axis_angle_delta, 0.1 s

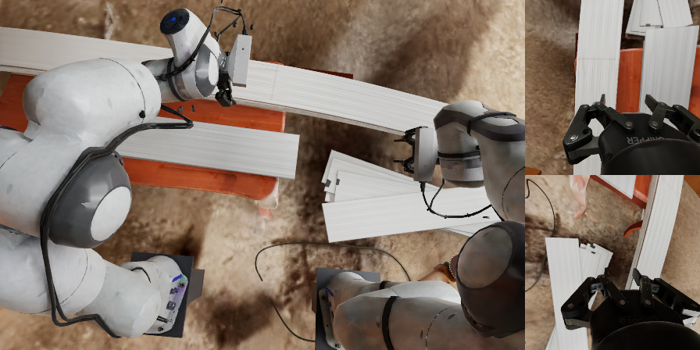R 446 -421 120, 31 38 -87, 92 10 37, 58. L 600 105 158, 18 -27 -95, -98 2 -19, 88. Camera 90 -23 948, 28 2 -96, 8 -100 0

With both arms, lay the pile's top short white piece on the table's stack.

right position: -4.4 -8.2 -1.3; rotation: 0.04 -0.50 0.87 4.0
left position: -2.3 -8.0 -1.8; rotation: 0.22 0.98 -0.01 2.1
